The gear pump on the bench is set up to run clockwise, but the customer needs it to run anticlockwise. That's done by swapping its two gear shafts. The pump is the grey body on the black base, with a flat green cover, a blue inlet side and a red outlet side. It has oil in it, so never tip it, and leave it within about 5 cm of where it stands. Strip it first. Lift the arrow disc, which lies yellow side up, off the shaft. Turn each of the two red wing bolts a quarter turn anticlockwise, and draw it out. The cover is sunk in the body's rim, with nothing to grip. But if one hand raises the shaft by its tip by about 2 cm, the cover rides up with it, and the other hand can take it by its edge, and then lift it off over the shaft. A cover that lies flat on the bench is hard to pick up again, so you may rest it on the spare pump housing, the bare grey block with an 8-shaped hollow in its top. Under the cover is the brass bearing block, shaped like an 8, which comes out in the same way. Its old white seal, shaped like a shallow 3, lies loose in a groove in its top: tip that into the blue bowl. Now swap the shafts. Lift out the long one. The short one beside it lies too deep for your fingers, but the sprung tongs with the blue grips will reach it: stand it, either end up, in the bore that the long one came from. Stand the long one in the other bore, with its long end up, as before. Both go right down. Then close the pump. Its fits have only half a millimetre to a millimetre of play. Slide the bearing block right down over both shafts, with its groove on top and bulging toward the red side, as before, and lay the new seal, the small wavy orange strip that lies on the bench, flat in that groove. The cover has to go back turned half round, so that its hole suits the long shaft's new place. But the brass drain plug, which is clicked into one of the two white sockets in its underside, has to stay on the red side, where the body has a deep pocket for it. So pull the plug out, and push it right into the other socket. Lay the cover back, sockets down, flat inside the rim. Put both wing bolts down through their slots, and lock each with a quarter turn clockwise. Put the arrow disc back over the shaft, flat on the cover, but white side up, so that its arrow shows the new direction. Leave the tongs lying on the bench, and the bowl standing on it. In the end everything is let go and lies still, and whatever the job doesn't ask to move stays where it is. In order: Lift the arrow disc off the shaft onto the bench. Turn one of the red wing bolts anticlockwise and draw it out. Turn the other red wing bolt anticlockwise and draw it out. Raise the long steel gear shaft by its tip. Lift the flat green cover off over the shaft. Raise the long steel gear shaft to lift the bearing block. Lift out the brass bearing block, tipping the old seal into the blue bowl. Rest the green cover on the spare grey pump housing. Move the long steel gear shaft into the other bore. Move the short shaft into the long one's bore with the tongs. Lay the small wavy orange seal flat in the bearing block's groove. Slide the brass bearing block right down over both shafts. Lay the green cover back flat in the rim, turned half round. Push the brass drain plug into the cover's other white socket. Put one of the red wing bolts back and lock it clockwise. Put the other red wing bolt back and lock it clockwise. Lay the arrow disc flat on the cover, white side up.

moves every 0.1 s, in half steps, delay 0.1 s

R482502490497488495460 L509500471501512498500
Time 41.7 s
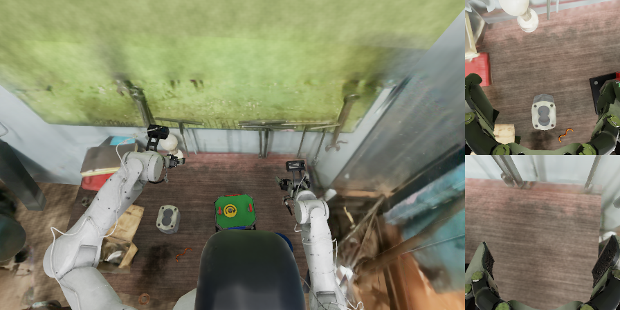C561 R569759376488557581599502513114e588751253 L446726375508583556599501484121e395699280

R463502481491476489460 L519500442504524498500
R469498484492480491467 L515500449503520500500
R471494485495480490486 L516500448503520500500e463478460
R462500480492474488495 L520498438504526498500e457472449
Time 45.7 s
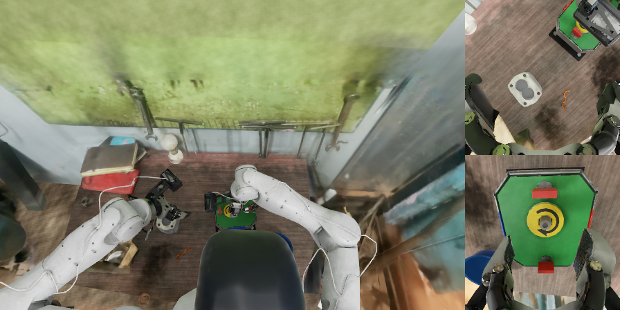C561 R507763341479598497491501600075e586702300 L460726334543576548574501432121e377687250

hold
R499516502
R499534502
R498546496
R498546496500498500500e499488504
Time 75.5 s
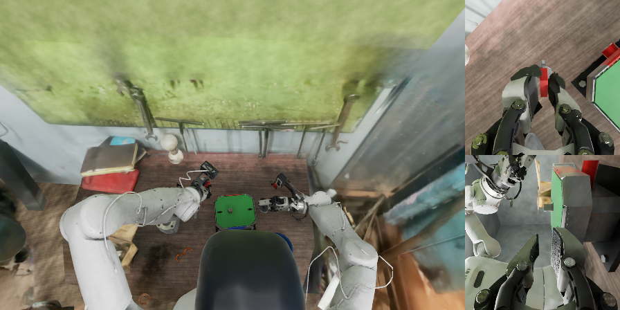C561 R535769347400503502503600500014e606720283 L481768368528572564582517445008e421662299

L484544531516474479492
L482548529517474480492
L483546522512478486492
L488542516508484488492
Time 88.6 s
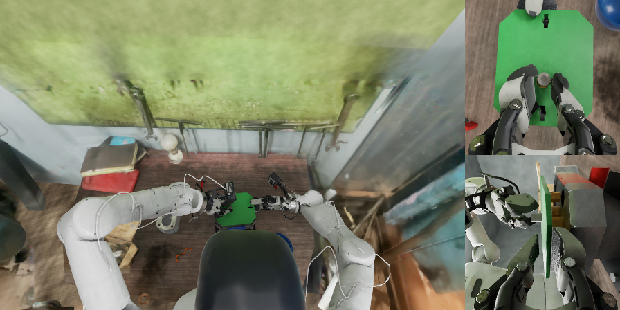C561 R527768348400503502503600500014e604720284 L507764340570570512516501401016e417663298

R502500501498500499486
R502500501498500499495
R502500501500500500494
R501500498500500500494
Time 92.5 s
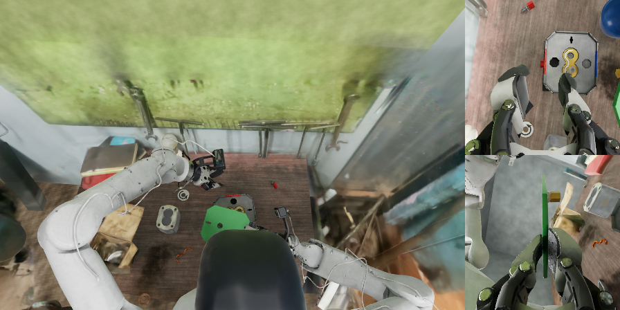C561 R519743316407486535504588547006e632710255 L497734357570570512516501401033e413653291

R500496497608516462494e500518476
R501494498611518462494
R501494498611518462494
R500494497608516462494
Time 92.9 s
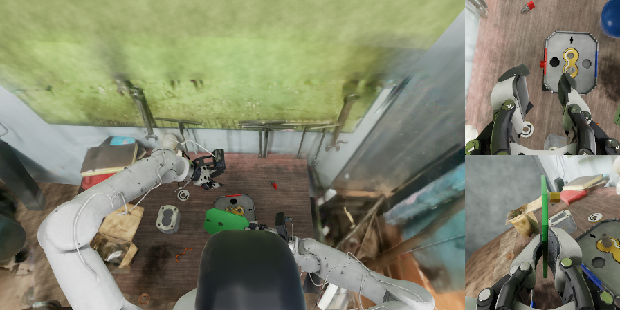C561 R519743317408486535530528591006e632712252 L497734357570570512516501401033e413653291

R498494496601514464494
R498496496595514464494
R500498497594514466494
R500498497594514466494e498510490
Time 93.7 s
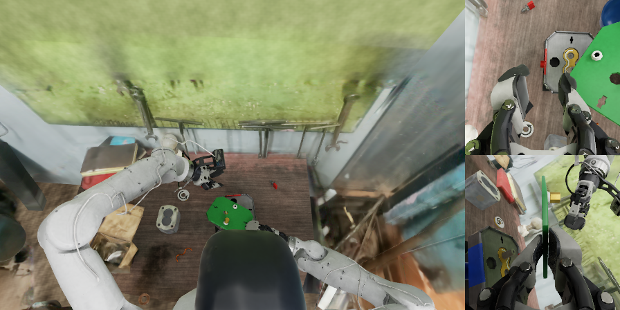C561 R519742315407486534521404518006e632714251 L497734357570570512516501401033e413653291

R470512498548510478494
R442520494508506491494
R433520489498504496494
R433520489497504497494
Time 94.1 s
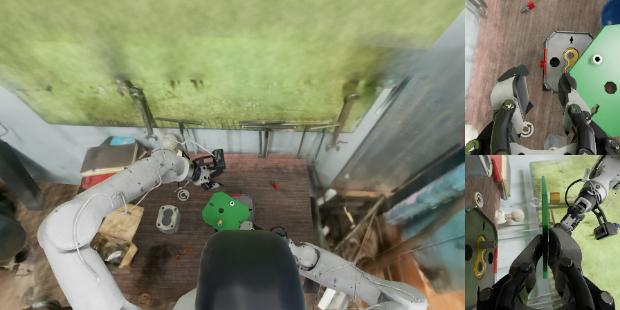C561 R510745315408490538509401496006e629718253 L497734357570570512516501401033e413653291

R431522490495506496494
R433520489495504496494 Le494508500
R433520489498504496494 Le494508500
R430522492497506495494
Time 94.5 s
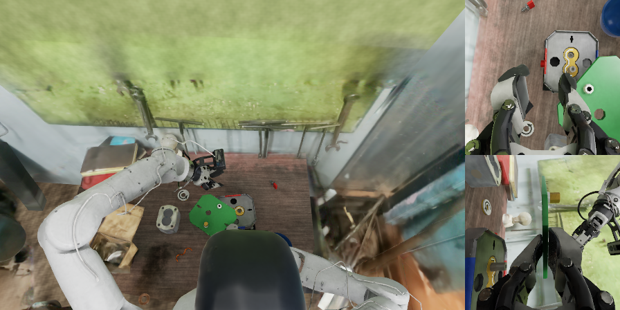C561 R498750315410495543505400498006e622727257 L497733357570570512516501401033e413653291

R437522493495504496494
R437520493497504497494
R435526499498506496494e445548508
R443518495e455538503
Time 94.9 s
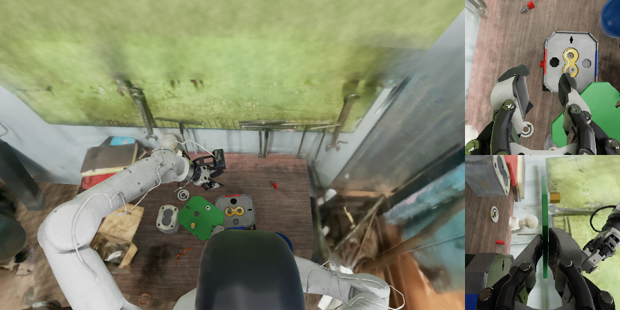C561 R485756314412500547500400500006e613734260 L497734357570570512516501401033e412654291

R448520502498504499494
R440526508498504496494
R431526503498504496494
R431528509
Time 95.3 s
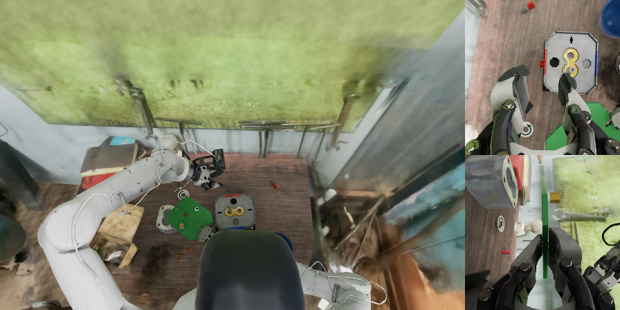C561 R473761316413503550498400502006e602741262 L497734357570570512516501401033e412654291

R434530511500502500494
R443528514
R461518508
R468514506500502500494
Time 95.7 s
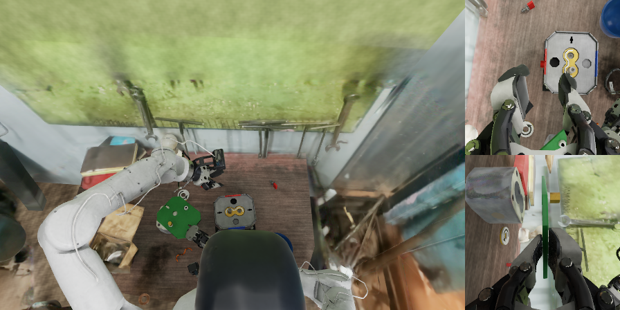C561 R463766318414503551498400502006e591746264 L497734357570570512516501401033e412654291

R469514508
R469512505
R475510504
R479506503
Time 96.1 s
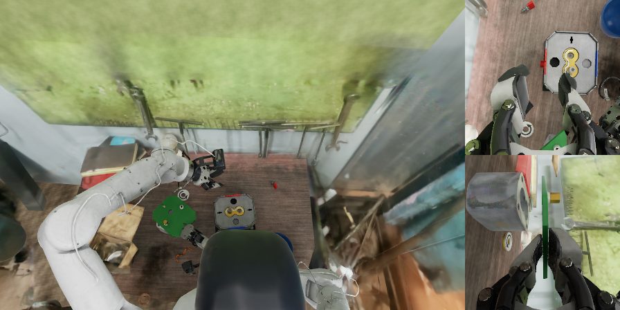C561 R458769320415504552497400503006e585747265 L497734357570570512516501401033e412654291

R482504503
R485504502
R486502501
R486502501
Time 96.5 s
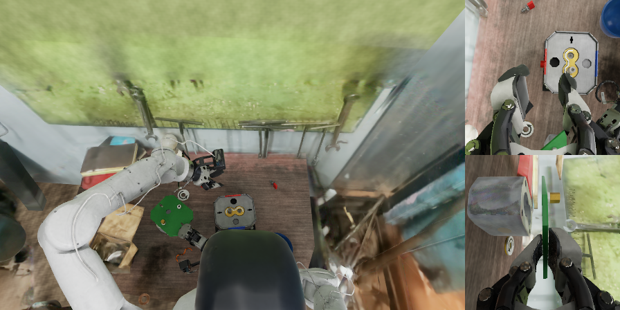C561 R455771321415504552497400503006e582748266 L497734357570570512516501401033e412654291

R485502502
R489500501
R493496499
R494496498
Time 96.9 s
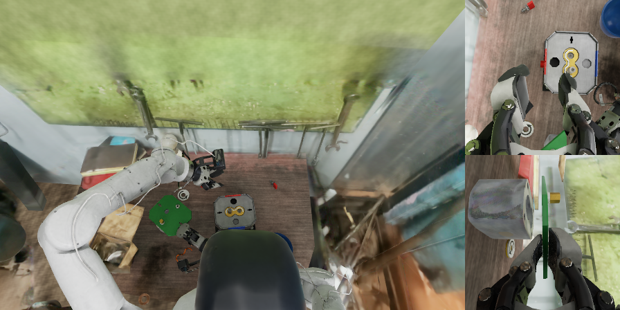C561 R454772322415504552497400503006e580748266 L497734357570570512516501401033e412654291

R494496498
R496496499
R496496499
R497498497
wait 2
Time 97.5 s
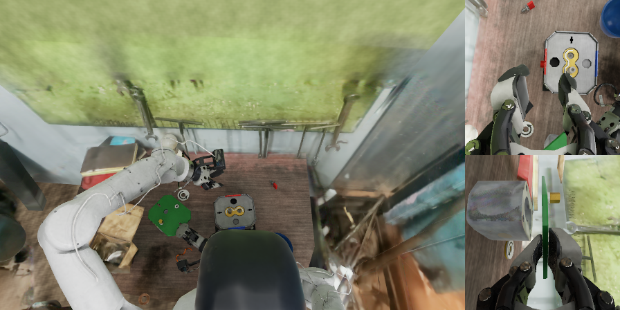C561 R453771321414503552497400502006e580748266 L497734357570570512516501401033e412654291

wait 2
R500514500500502500494
R499530502
R498534499
R500528497
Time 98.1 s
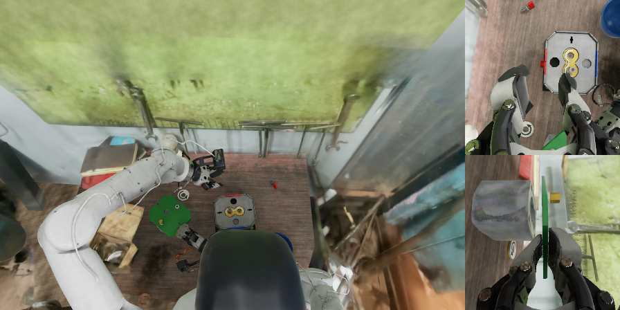C561 R453775322415503553498400502006e578749265 L497734357570570512516501401033e412654291

R500514497500500500516
R500506497500500500516
R498502499498500499512
R500504500
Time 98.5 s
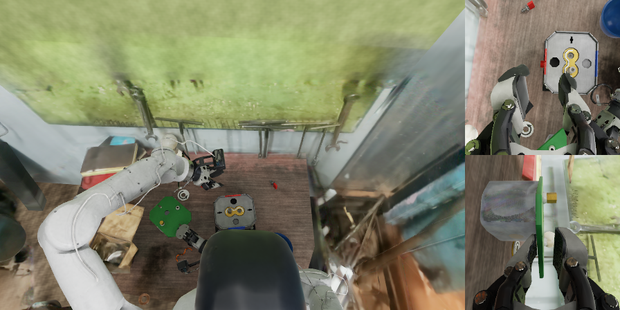C561 R453777321415503552497400502021e578749265 L497734357570570512516501401033e412654291

hold
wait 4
R518500489
R535500478
R551490475497500500500
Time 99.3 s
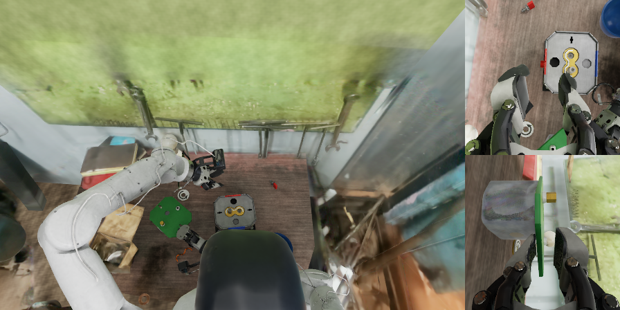C561 R456776320415503553498400502021e582748264 L497734357570570512516501401033e412654291

R557476475492500501500
R548454491486498501537
R537440506480498501537
R532426518482498503524
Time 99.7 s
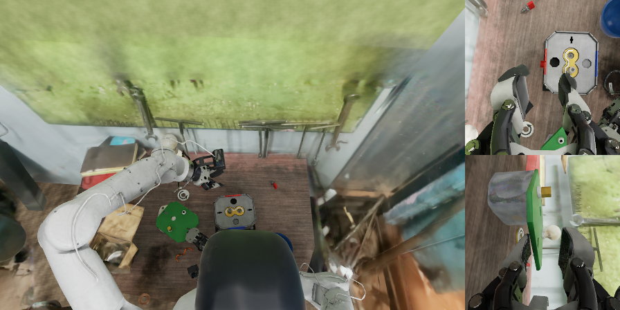C561 R466769317415509551497401514053e593746263 L497734357570570512516501401033e412654291

R521448513490498502506
R525452514486500501500
R533450513477498499500
R538432520480498501500
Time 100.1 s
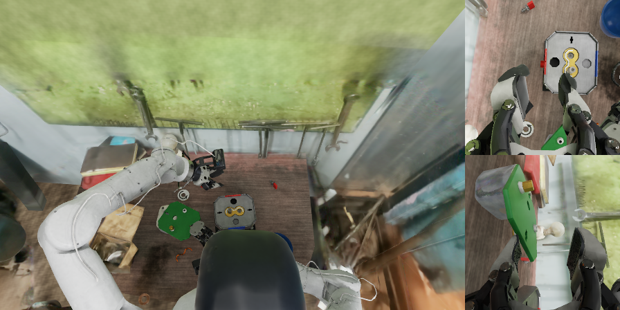C561 R471759319414516548497404528058e600742264 L497734357570570512516501401033e412654291

R544440523475498502500
R548444524469498502500
R531464519484500500500
R533470521484500500500
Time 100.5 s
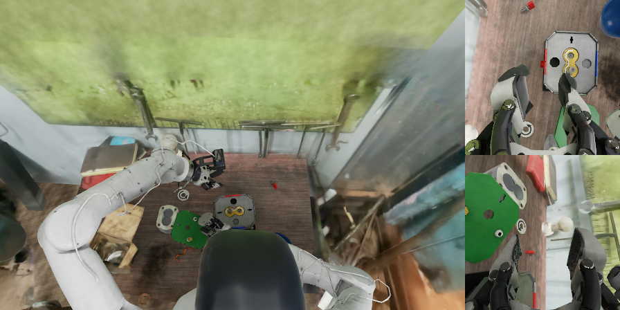C561 R478749323413523543498410544058e607736265 L497734357570570512516501401033e412654291

R545476518469496499500
R557466532467498501500
R557472532467500501500
R548480527472500502500 L486518480
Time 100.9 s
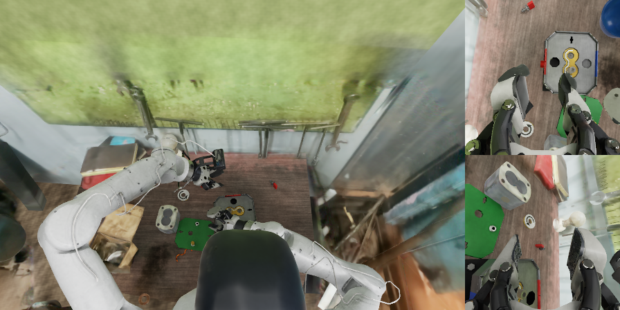C561 R488744326412533533496425566058e612731266 L497734357570570512516501401033e411654291

R543488527476500500500 L473534461
R540494524477498499500 L467544447
R541496526477500499500 L484550449
R543498524477500499500 L498558453
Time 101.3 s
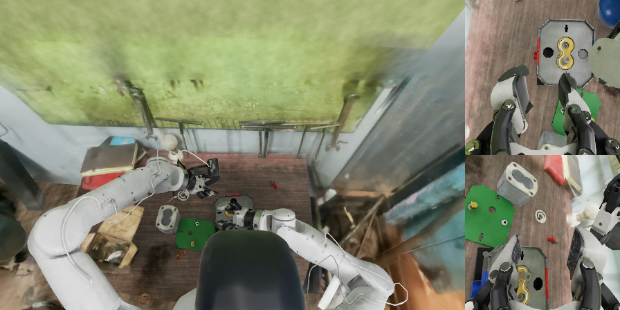C561 R495743329411538524495439579058e615727267 L492741350570570513516502401033e406657288

R541500523477500499500 L505560451e482534500
R540504524477500499500 L514560459e491536508
R540508524477500499500 L530560465
R540508524477500499500 L538560466
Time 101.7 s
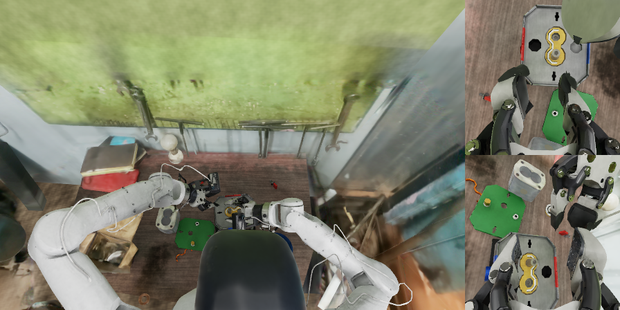C561 R503743332410542515493454589058e617724269 L494754343570570513517502401033e405662290

R538514523477500499500 L548554478
R538520523477502499500 L559546491
R538524523477500499500e510470516 L562542499
R537532519477500499500e508468518 L537524498
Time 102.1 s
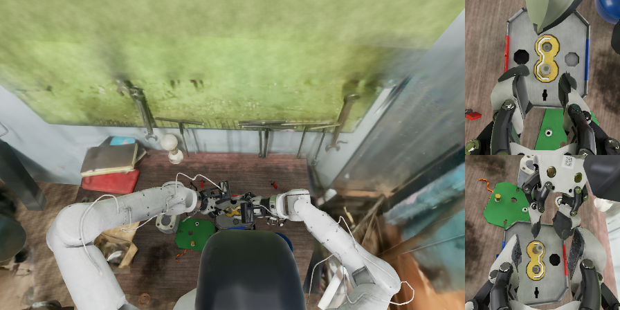C561 R509746335410543506492470595058e617722271 L505764340570570512516501401033e410667295

R538538520479500497500 L512508495
R534540516480500498500
R529540518482500500500
R525538514482498500500e494482522
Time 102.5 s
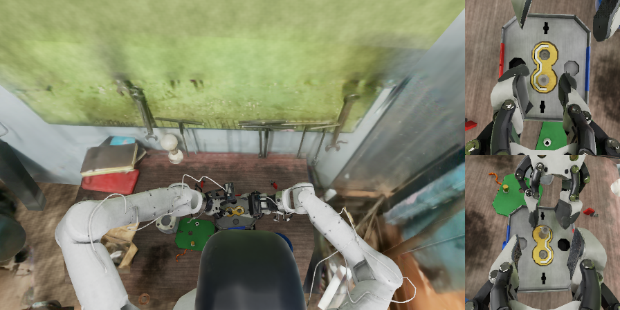C561 R516754338410544498491485598058e617718274 L506765340570571512516501401033e413669296

R521534513484500500500e500464527
R520530510489500498500
R520526510491500498500
R516522509493500499500
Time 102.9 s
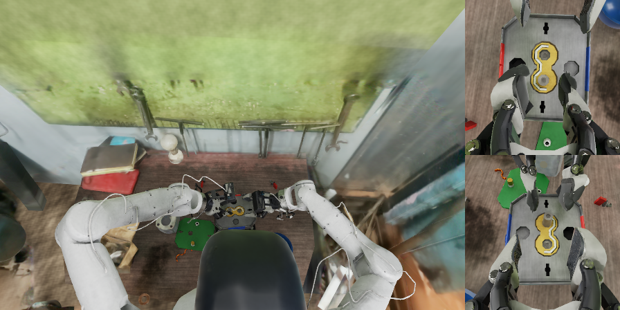C561 R520760340410543493490495599058e617713278 L506765340570570512516501401033e413669296

R510518506494500498500
R509514505
R507510504496500499500
R507512504496500499500e495476517
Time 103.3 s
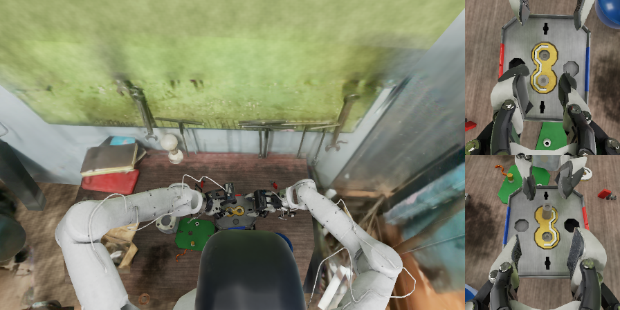C561 R521763341410543492490498600058e616711280 L506765340570570512516501401033e413669297

R509512505496498499500e494476519
R509510505
R506508505
R502504501
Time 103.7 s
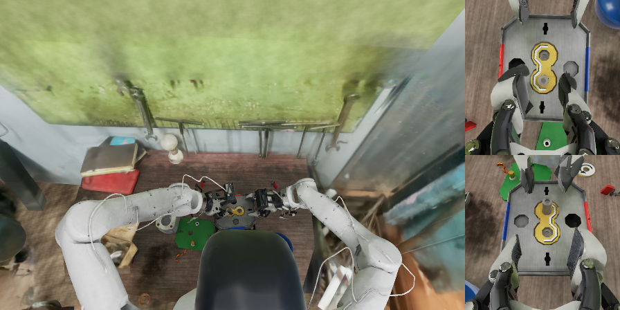C561 R522764341410543491490500599058e615708282 L506765340570570512516501401033e413669297

hold
hold
L499526502
L499546502
L494544500
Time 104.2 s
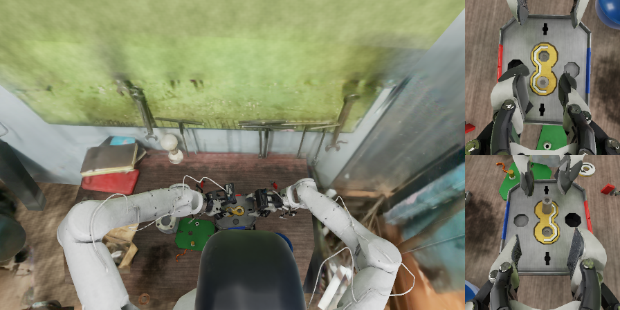C561 R522764341410543490489500599058e615708282 L507769340571570512515501401033e414671297

L496530502
L496522505
L495514503500498503467
L495508503500498503467
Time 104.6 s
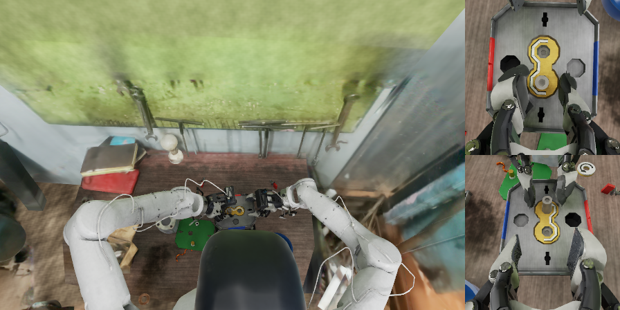C561 R522764341410543490489500599058e615708282 L507773340570570512516501401020e415674298

L497502500502500501480
L497502500500500500483
L497502500500500500483
L497502500500500500483
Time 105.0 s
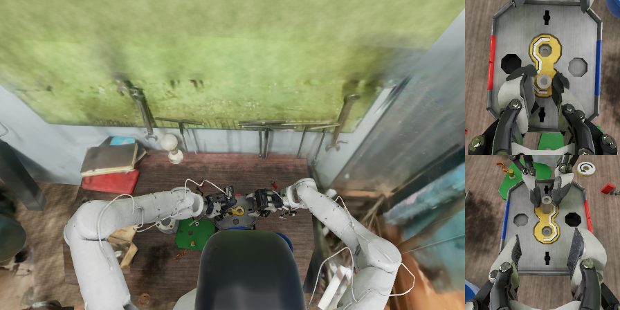C561 R522764341410543490489500599058e615708282 L507773340570570512516501401017e415674298

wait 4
L499498502
L500492503
L500480503
L500468503
L502460504
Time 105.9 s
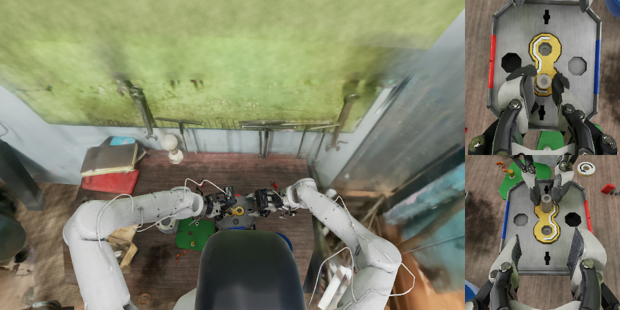C561 R522764341410543490489500599058e615708282 L506771340569571512517501401017e415672298

L505456504
L506468505
L506480505
L506486505
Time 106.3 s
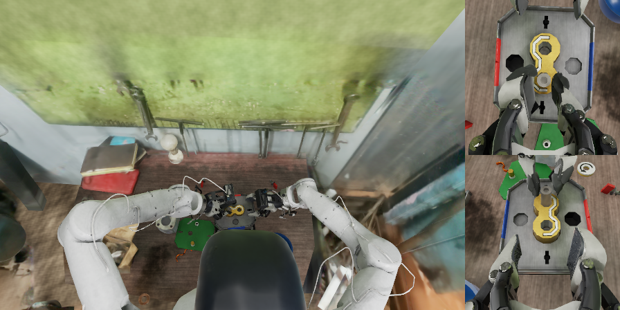C561 R522764341410543490489500599058e615708282 L506768340569571512516500401017e414670297

L506486505
L508486507
L508486507
L506486505
L506486505
L509482505
L509482505
L506488502
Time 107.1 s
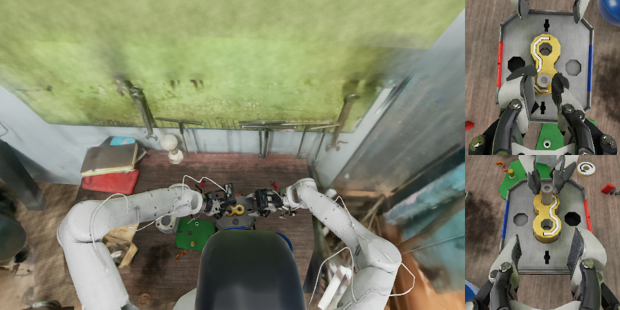C561 R522764341410543490489500599058e615708282 L506766340570571512516501401017e413669297

L503494503
L503496503
L503496503
L503496503
L503496503
L503496503
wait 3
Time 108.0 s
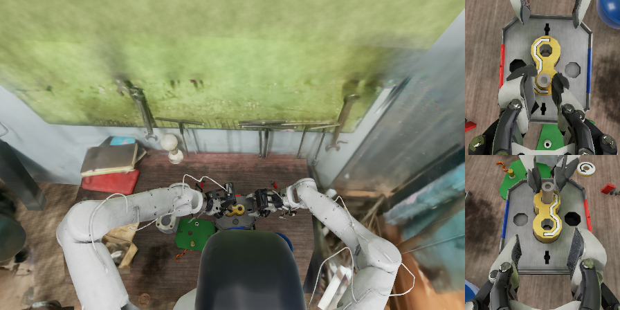C561 R522765342410543491490500599058e614708283 L507765340570570512516501401017e413669297

hold
R489508501
R479514500498500499500
R476516494
R481514497e488488516
R486512498e488482516
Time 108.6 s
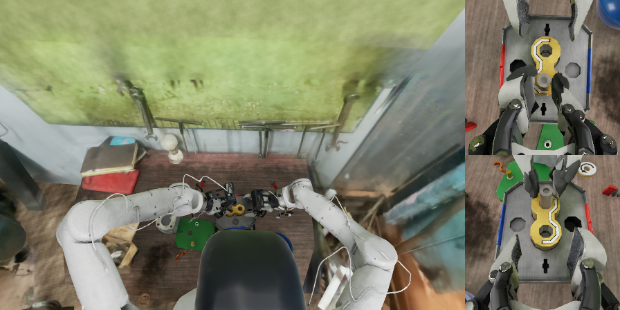C561 R518767341411544490490501599058e613708285 L507765340570570512516501401017e413669297

R490510499
R492504501
R490504499
R487508499
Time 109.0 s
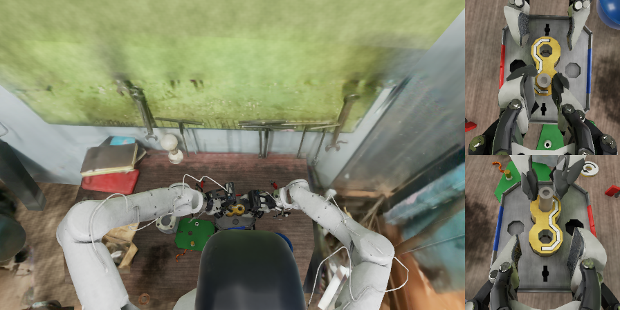C561 R516768342411544490489500599058e611706287 L507765340570570512516501401017e413669297

R489510498e490484515
R494506498497500500460e492482512
R501502498498500499460
R500500500500500500460
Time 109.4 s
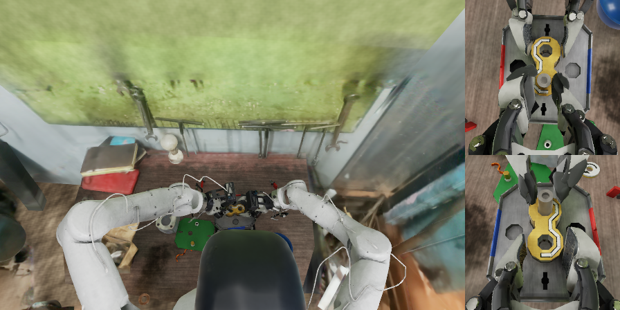C561 R514769341411544490490501599042e610705288 L507765340570570512516501401017e413669297

R501500498500500500460
R501500498500500500460
R501500498500500500460
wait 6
R500500500501500496490 L500500500500500500518
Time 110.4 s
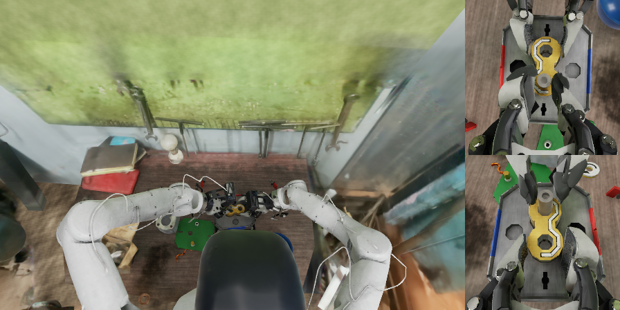C561 R515769341411544490490501599042e610705288 L507765340570570512516501401017e413669297

R500498500499500492490 L500500500500500500518
R497496500501502490490 L497504497499500502515
R497496500502502489490 L495510490
R497494500e498474509 L476488485
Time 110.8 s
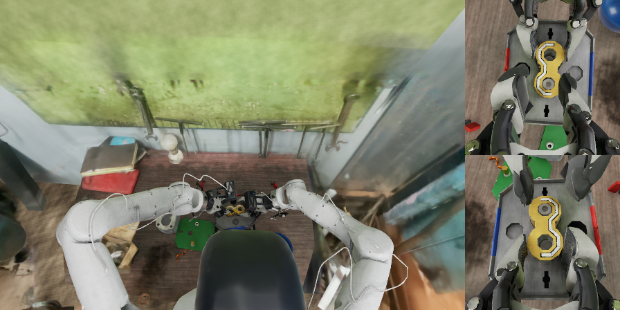C561 R514770341414550491491501600042e610703288 L507764342570570513517502401034e412668296

R499494502e496476510 L460462478
R499498502 L462460488
L456476480500502506500
R497498503 L440486468499504510500
